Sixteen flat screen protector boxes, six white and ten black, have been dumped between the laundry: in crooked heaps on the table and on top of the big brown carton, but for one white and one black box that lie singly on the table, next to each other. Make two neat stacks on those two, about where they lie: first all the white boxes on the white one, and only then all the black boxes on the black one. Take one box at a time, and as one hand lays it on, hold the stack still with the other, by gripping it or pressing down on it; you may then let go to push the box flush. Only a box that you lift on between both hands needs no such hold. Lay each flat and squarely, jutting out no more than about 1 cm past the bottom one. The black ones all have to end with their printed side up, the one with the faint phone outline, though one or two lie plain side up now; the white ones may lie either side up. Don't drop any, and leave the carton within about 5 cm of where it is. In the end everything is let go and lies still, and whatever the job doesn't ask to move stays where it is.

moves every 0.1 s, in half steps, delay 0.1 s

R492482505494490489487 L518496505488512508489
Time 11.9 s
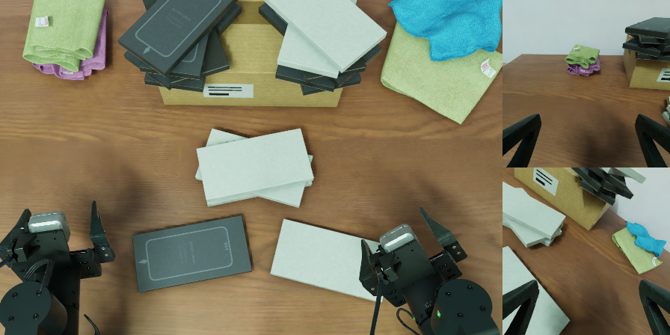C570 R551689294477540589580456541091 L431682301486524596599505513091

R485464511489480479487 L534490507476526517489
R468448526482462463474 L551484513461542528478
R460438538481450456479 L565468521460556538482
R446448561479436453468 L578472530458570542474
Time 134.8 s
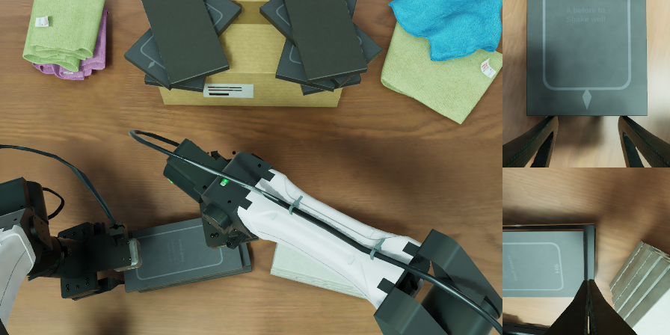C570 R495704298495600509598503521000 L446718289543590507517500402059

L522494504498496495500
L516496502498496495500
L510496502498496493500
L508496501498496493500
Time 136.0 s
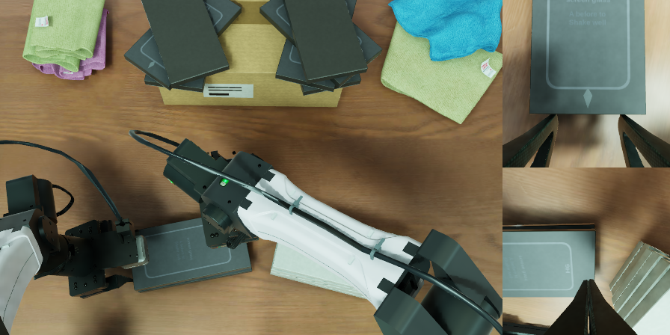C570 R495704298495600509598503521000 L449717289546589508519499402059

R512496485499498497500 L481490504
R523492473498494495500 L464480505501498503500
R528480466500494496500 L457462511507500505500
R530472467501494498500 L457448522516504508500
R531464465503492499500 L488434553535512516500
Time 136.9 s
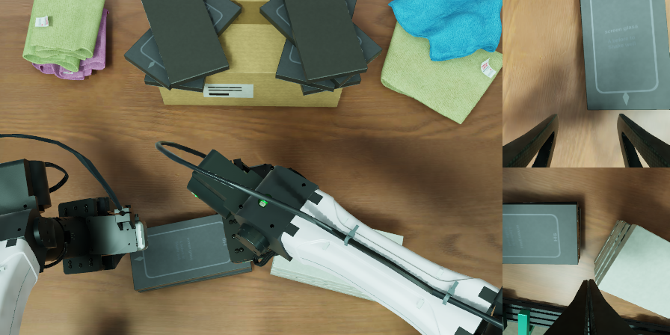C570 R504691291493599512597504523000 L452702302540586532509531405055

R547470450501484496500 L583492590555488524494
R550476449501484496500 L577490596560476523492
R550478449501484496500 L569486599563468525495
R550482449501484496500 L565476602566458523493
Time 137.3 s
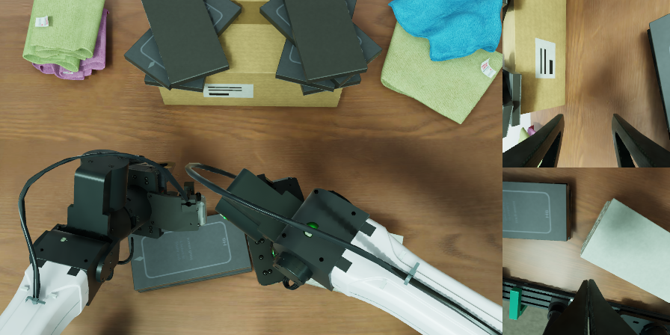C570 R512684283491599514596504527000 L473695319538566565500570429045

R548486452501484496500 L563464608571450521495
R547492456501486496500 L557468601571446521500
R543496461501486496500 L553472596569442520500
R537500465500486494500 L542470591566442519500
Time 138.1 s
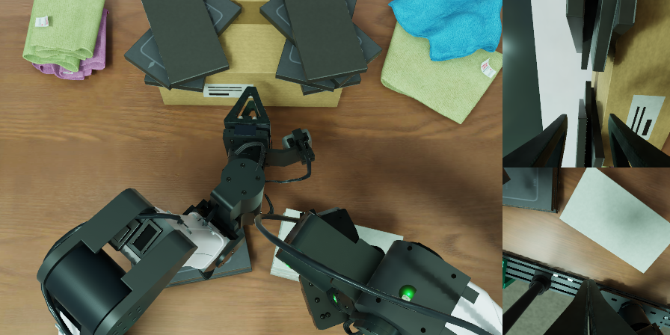C570 R525677272488598518594505534000 L502685348508504600506600496040

R503516493497494492500 L467492562505478508500
R503516493497494492500 L475496542504482506500
R503514493497494492500 L482502525502486507500
R501512496496494494500 L485504516500488506500
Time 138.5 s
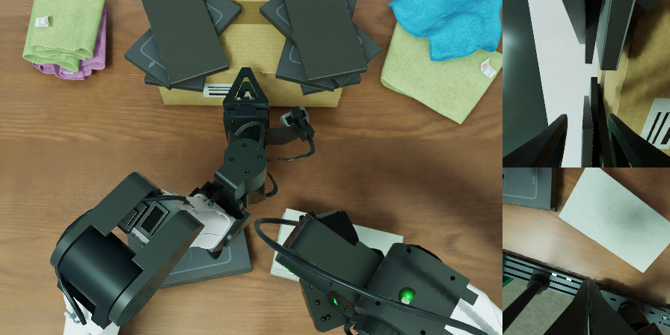C570 R525677272489598517593504535000 L500684355502501600503600499040

R499508497497496497500 L486502514500490504500
R501506498 L486500514501490503500
L486500514501490503500
L485500511501490503500
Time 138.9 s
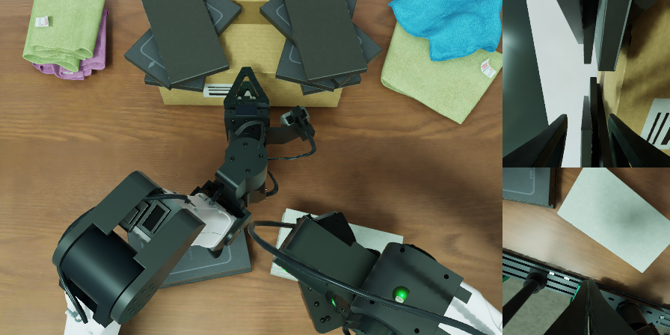C570 R526678271490598517593503537000 L500685355501501600502600499040

L488502508501492503500
L494502504
hold
hold
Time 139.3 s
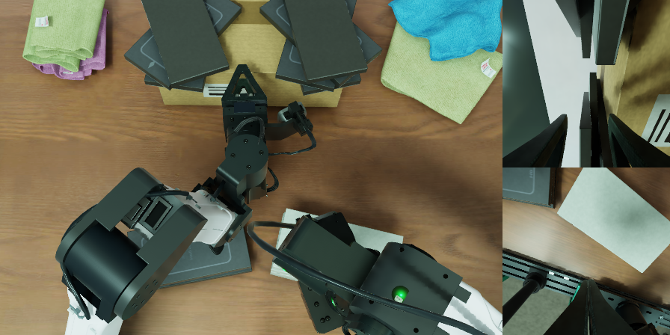C570 R526678271490598516593503538000 L498685357497501600500600499040

hold
hold
hold
hold
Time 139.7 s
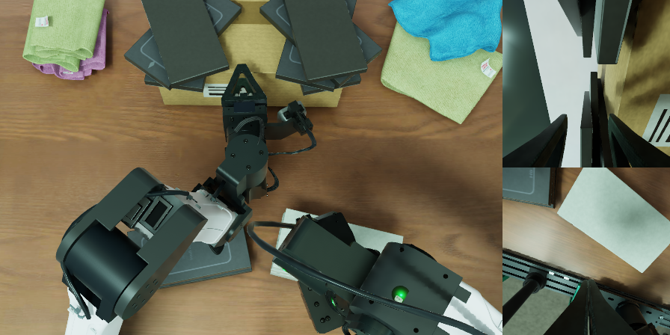C570 R526678271490598516593503538000 L498685357496500600500600500040

hold
L502500505
L503500510
L501500509
L500502504
hold
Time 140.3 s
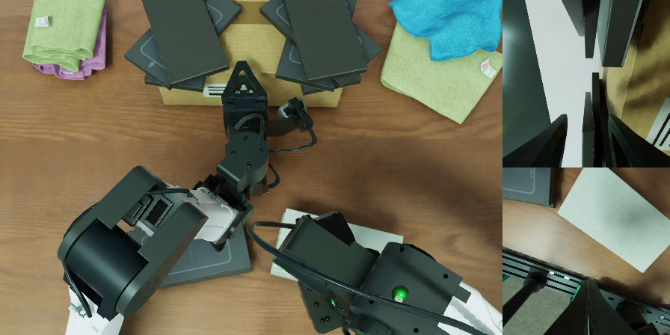C570 R526678271490598516593503538000 L498684358496499600501600501040

hold
hold
hold
hold
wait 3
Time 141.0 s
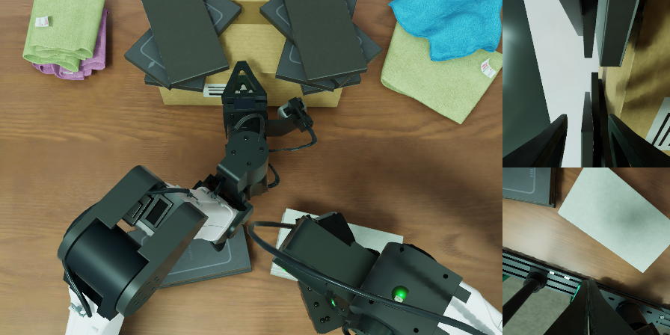C570 R526678271490598516593503538000 L498685358496500600501600500040

hold
L481500510500496500500
L460500519500492500500
L448500523500488500500
L451500522500488500500
L464500516500492500500
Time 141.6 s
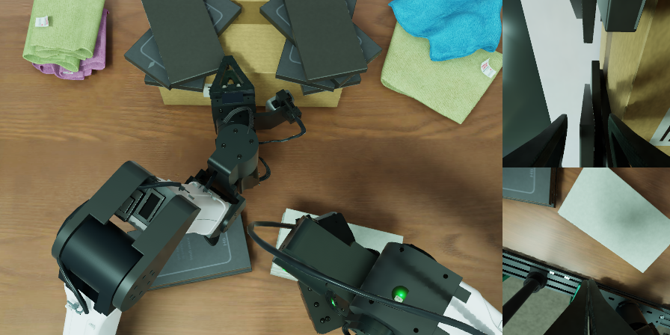C570 R526678271490598516593503538000 L492685361491500600501600500040

L472500513
L483500506
L495500502
L503500499498500499460
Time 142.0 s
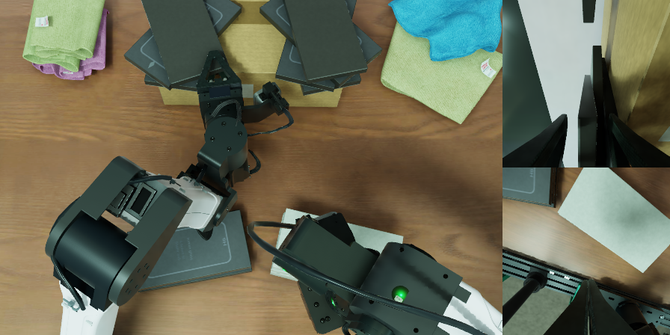C570 R526678271490598516593503538000 L487685363487500599501600500040

L503500499498500499460
L503496499501500498486
L501498496501500498488
L501482496503500497488
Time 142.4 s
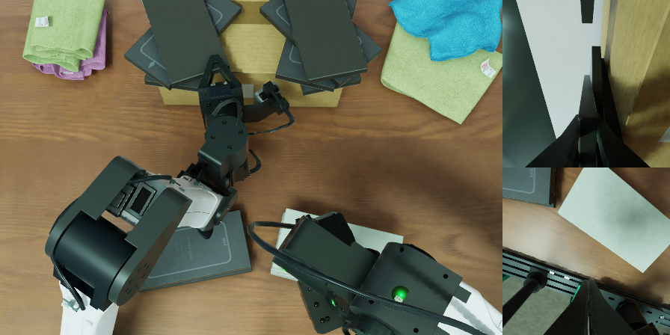C570 R526678271490598516593503538000 L487685363487500599500600500013

L500468496504500495488
L500456496505500498490
L500444496508500497490
L492432493507502494490
L482422491505504491490
R481498516501502503500 L447406486497508469490
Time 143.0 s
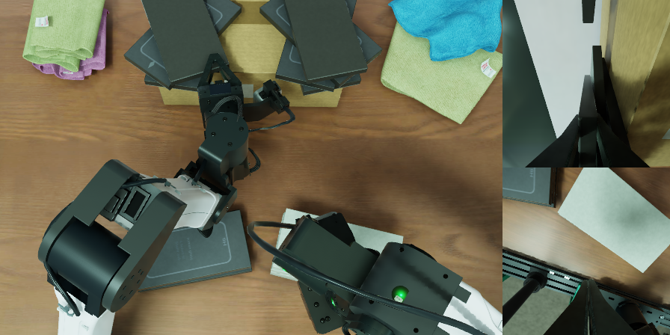C570 R526678271490598516593503538000 L487683363487502599499600497013

R464496533503502503500 L412406483488512448490
R453500540 L383406465481506422490
R446498546506502507500 L381406452480504402490
R445502547504502506500 L390410434481496394490
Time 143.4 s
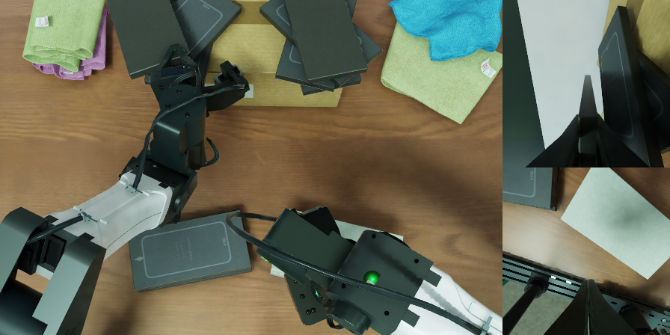C570 R521681274492599514593502538000 L470673360488521597517597481013

R441508552 L398412426480488391490
R438514555503500503500 L407434413475480394490
R435516556 L413438409473472397490
R454506542504498506500 L455438444493480424490
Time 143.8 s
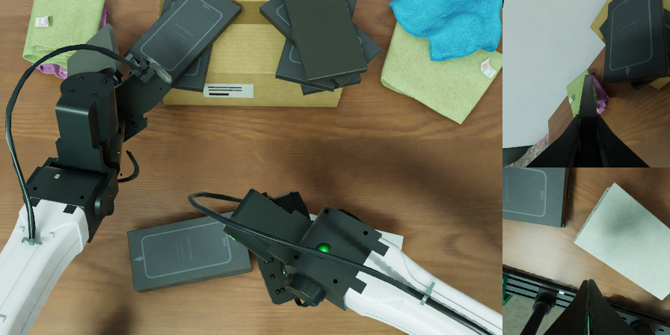C570 R513686281494599514593501537000 L447667346490549587562571467013

R472494528504500506500 L494442483510492452490
R484482519505500508500 L516460502512500475490
R485482518505500508500 L513472501508502486490
R486482518506500507500 L506472500507502492490
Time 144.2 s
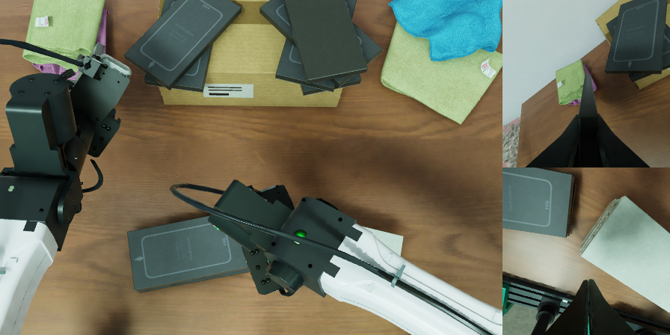C570 R510688283494599513593501537000 L443663341496553585580553470013

R485484516506500507500 L506472500508502495490
R488486515504500506500 L502474501508500497490
R495494509 L500478500507500498490
R498498506 L500484500
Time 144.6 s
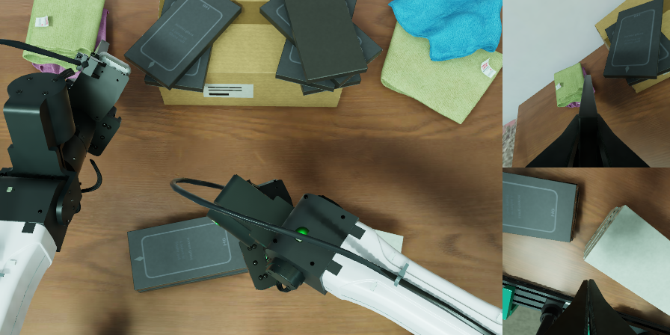C570 R509686285491598515593502537000 L443662341498552585581551471013

L498492499
L499496502
hold
hold
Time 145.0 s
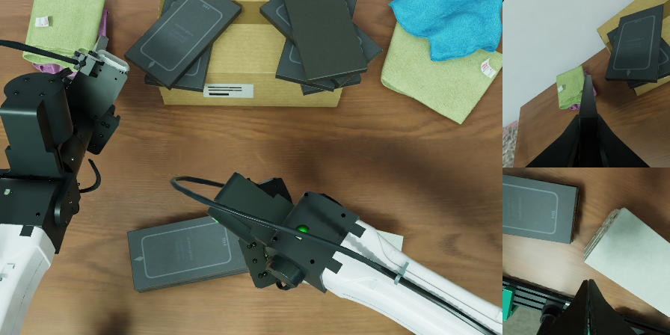C570 R509686285491598516593503537000 L443660341498550586581551472013

R478512517 L473502464480494475490
R458524535 L446502428461486451490
R449540543 L449504416453488428490
R454546540 L477502427458494415490
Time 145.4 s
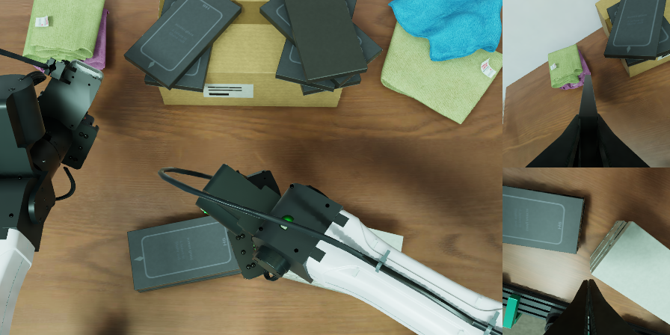C570 R503688289490598516593503537000 L435662333499565576589535471013

R460544536 L508514435460504405490
R466544532 L523520440462508399490
R479544520 L530522439466506395490
R489544511497498497500 L532516435468502393490
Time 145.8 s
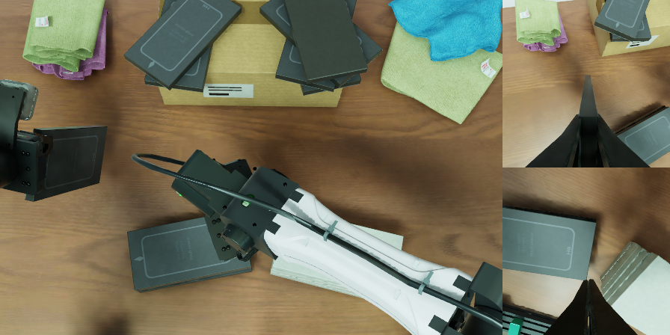C570 R496696296490598516593503537000 L429666319527577558596485477013

R499540502496500494500 L541536422464496394490
R508544495494500493500 L544558414461494397490
R509548493496500494500 L551586417465496401490
R510556491496500494500 L552604426471496407490
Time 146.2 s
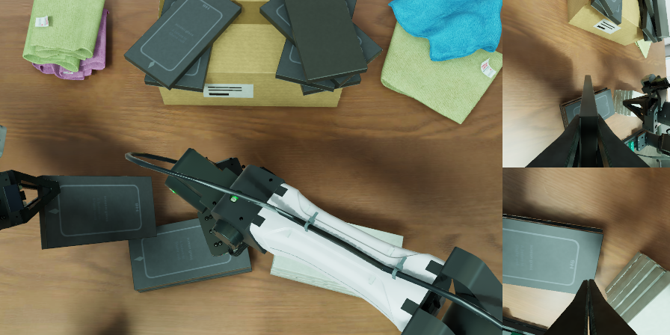C570 R493701298489598516593504537000 L432674304562566542574433497013

R513560488494500493500 L554600448489496423490
R514558486494500493500 L557590464500494434490
R517548485496500494500 L556564483507496455490
R517542485496500494500 L555542491507498471490
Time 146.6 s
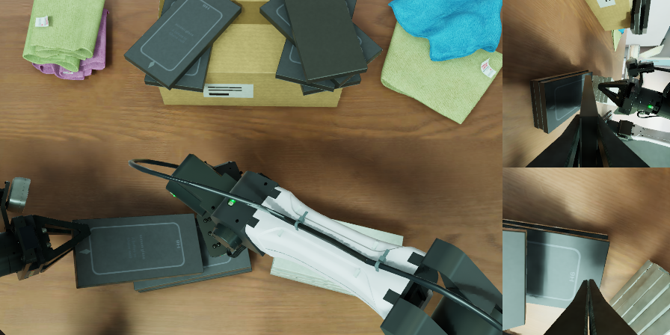C570 R492707299488598517593504537000 L439693295582543537543410509013

R517536485496500494500 L540516496505498481490
R516534487495500492500 L532504495501498481490
R517534485495500492500 L524500494498498484490
R516534487496500494500 L523500492497498486490
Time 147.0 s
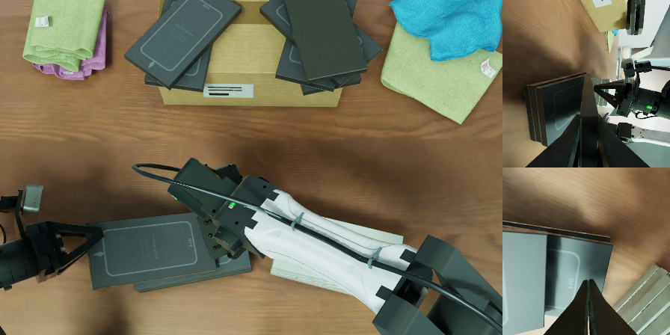C570 R492710299488598517593505537000 L442696295583538540539408505013

R516532487496500494500 L521502491495498485490
R517530485496500494500 L519502490495498485490
R517530485496500494500 L519502490494500487490
R517530485495500492500 L519502490494500487490
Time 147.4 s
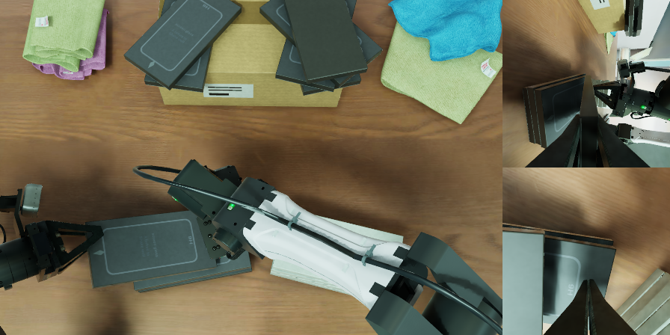C570 R492712299488598518593505537000 L442696296583537541539408504013

R519526484495500492500 L519502490494500487490
R517524483495500492500 L519502490494500487490
R517518485496500494500 L519502490494500487490
R517518485496500494500 L517502489496500488490
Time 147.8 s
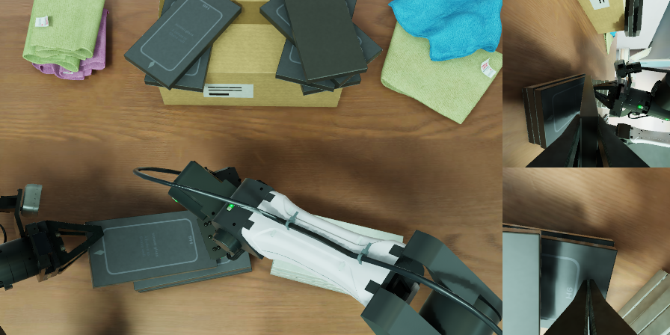C570 R492713299488598517593505537000 L442696295584536541537407505013

R517518485496500494500 L514500492497500492490
R517518485496500494500 L508500497
R513514488498500495500 L503498499
R513512488496500494500 L501500498
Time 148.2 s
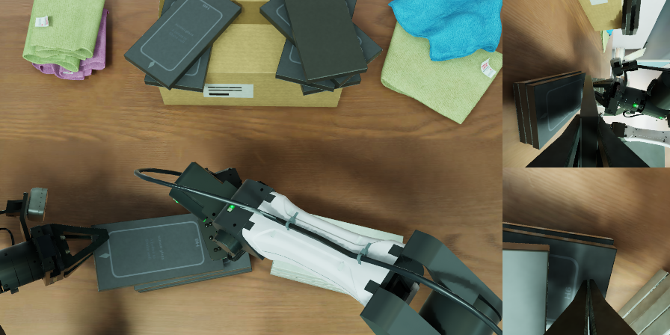C570 R492714299488598517593504537000 L444696294585533540534406507013

R513512488496500494500
R513512488
R511510489
R511510489 L507506509499502502490
R511510489 L514510518499504502490
R511510489 L517512517496504499490
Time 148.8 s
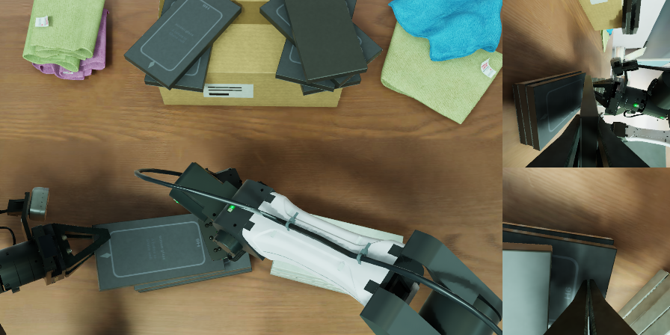C570 R492714299488598517593504537000 L445697295585534539535406505013

R511510489 L513512511493502495490
R511510489 L508514507491502495490
R511510489 L507518509493502497490
R511510489 L507518509494502498490
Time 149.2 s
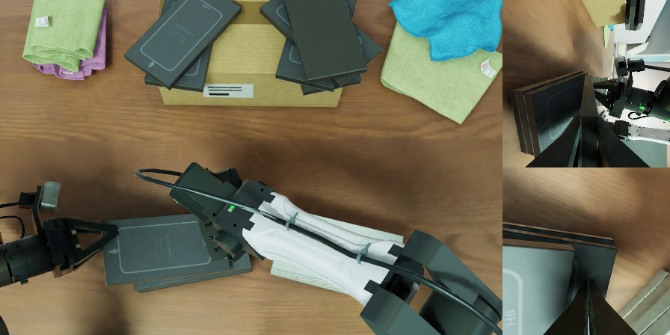C570 R492714299488598517593504537000 L447699297587534536535406504013

R511510489 L507514509493502497490
R511510489 L505512504494500498514
R511510489 L501510503496500500509
R511510489 L493516495499496502513
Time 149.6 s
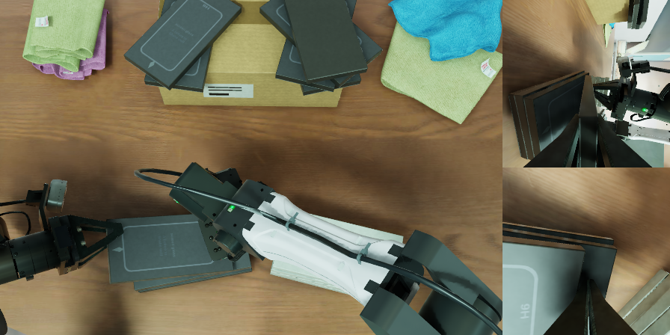C570 R492714299488598517593504537000 L448701298588534535534406505019

R511510489 L487524489499492502500
R511510489 L485540488499494502513
R511510489 L484550492500496504510
R511510489 L487554495500500504505
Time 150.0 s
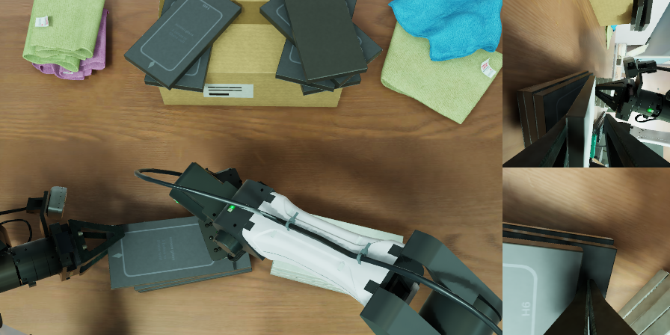C570 R492714299488598517593504537000 L447705297587533537533406506035

R511510489 L490552494
R511510489 L495548492496500500519
R511510489 L498542489494500500518
R511510489 L488526498497500503508
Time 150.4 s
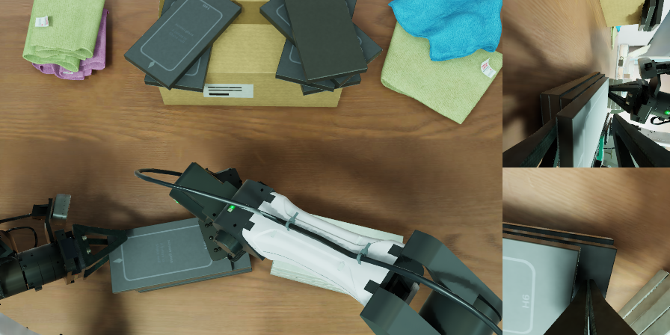C570 R492714299488598517593504537000 L447713296587532537532406507055

R511510489 L475512510502502507500
R511510489 L453502505503502508500
R511510489 L436500499503502508500
R499496504502500501500 L431506490506504511500
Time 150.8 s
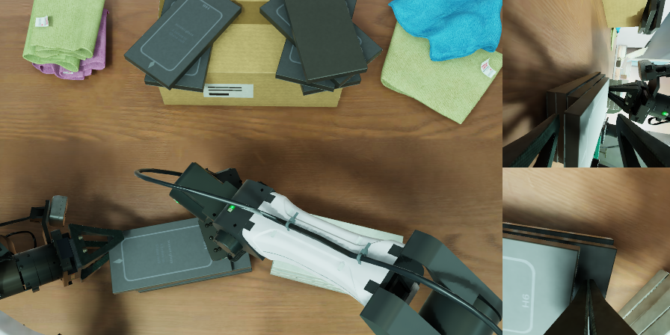C570 R492714299488598517593504537000 L444713296587531538529405511055

R486482518505502504500 L434512487509508514500
R492456514505500504500 L453514488509510514500
R496430511505500504500 L469514490508510514500
R493412512506500507500 L475508486520526525500
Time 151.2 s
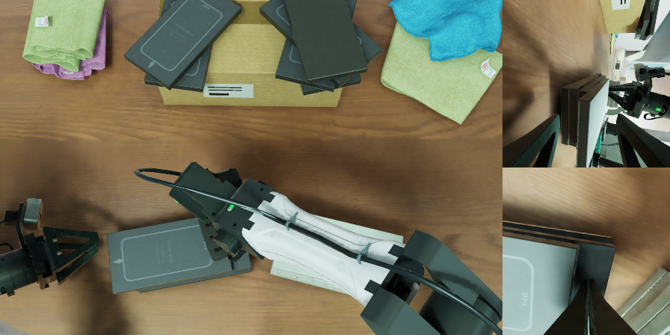C570 R493713298490598516593503537000 L436712295587531539530405509055

R484398519511500511500 L470502484531540538500
R481406523512502513500 L474508484543554549500
R483422521511502511500 L486514482549562556500
R486446518507502509500 L493512478550564554500
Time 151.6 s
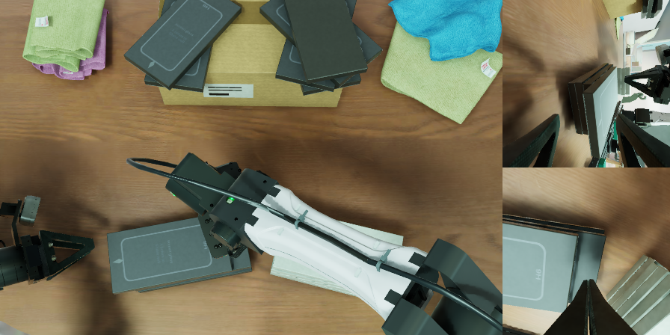C570 R494705298491599515593503537000 L434712294588538530542410491055

R487458516507500509500 L496512477546564552500
R487464516508500507500 L495514474547562550500
R488466515508500507500 L496514473547564550500
R488466515508500507500 L495512474547562550505
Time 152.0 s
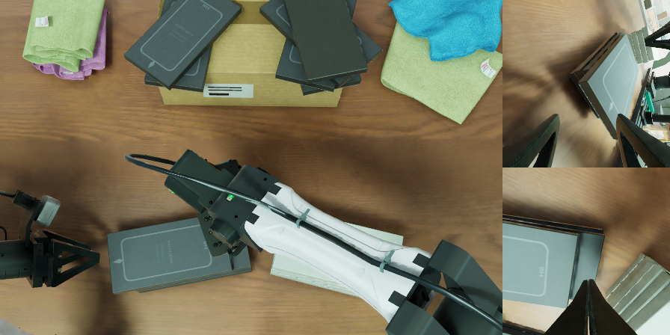C570 R494704298491599515593502537000 L435713291583554514554430452055

R488468515508500507500 L492512477545560550505
R488468515508500507500 L488510480544560551500
R488468515508500507500 L488510482546562552500
R488470515508500507500 L489508485544562551500
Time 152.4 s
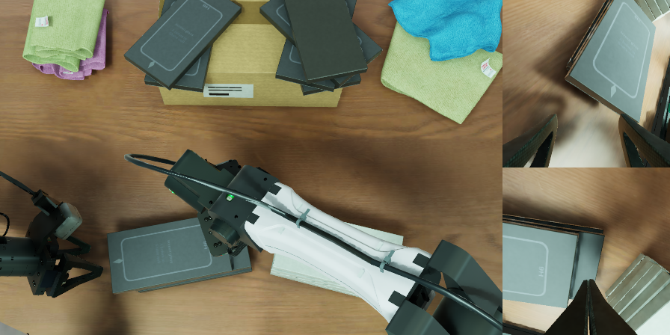C570 R494704298491599515593502537000 L436713290572569507550455426059

R490470515506500507500 L490508487543560549500
R490472513506500507500 L496510488543560551500
R494478510507500505500 L500510489544560551500
R498486506 L497508490529542537500
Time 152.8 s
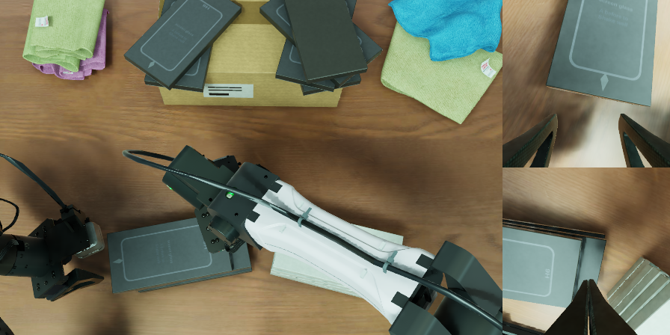C570 R492701299489598516593504537000 L438713288556583507531487406059

R501494503 L490506492514522525500
R501498503 L486506497503510514500
L487504499502504511500
L489502502503504510500
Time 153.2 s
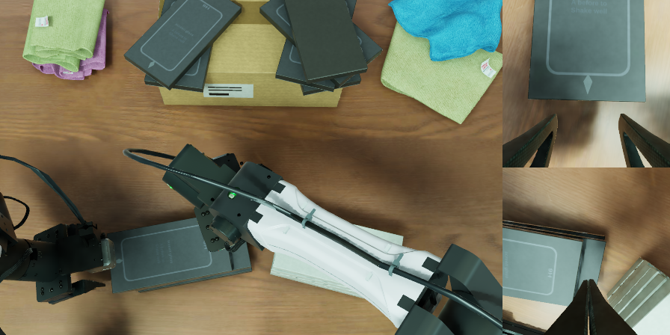C570 R492700300488598518593504537000 L439714287549587507519497402059

L489502502503502510500
L491500501502502507500
L494500500
hold
